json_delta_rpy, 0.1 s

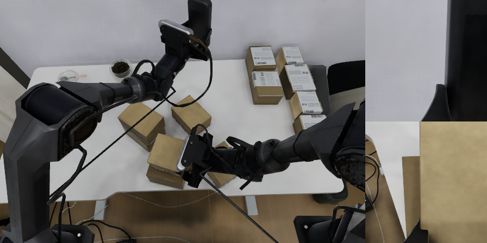R 214 11 158, 31 62 -71, 93 -35 11, 77. L 524 -44 343, 83 -55 7, -56 -83 0, 62. Camera -1 3 770, 48 1 -88, -3 -100 -3

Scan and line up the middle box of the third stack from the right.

{"right": {"position": {"x": -0.9, "y": -12.9, "z": 4.7}, "rotation": {"roll": -3.3, "pitch": -0.2, "yaw": 0.1}, "grip": 0.61}, "left": {"grip": 0.45}}
